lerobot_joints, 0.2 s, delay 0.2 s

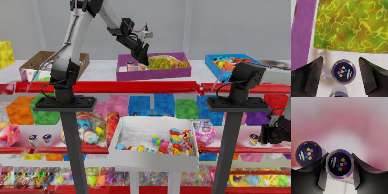R joints -66 192 106 14 -58 -64, 280 -624 28, 84 19 -50, 18 -98 -8, 45. L joints -23 127 86 -8 39 37, 450 27 421, 23 -77 -59, -96 -27 -2, 74. Camera -697 13 763, 90 1 -44, 1 -100 0
{"right_j1.pos": -66.2, "right_j2.pos": 192.1, "right_j3.pos": 106.3, "right_j4.pos": 14.1, "right_j5.pos": -57.9, "right_j6.pos": -63.9, "right_grip.pos": 52, "left_j1.pos": -22.6, "left_j2.pos": 126.7, "left_j3.pos": 85.6, "left_j4.pos": -8.0, "left_j5.pos": 38.8, "left_j6.pos": 37.4, "left_grip.pos": 85}

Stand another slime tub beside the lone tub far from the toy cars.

{"right_j1.pos": -66.0, "right_j2.pos": 192.7, "right_j3.pos": 107.8, "right_j4.pos": 16.9, "right_j5.pos": -55.7, "right_j6.pos": -63.4, "right_grip.pos": 40, "left_j1.pos": -22.7, "left_j2.pos": 127.9, "left_j3.pos": 84.3, "left_j4.pos": -7.8, "left_j5.pos": 38.6, "left_j6.pos": 37.6, "left_grip.pos": 85}
